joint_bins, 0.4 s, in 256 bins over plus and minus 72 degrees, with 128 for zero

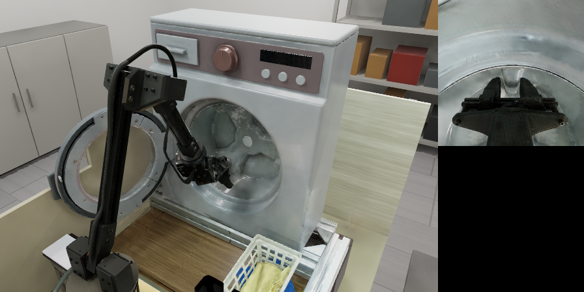R joints 2 22 40 -33 -36 58, 387 62 139, 81 33 -49, -1 83 56, 28. Camera -186 -326 599, 72 49 -50, 56 -83 0

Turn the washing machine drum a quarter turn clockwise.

128 128 128 128 129 128 93
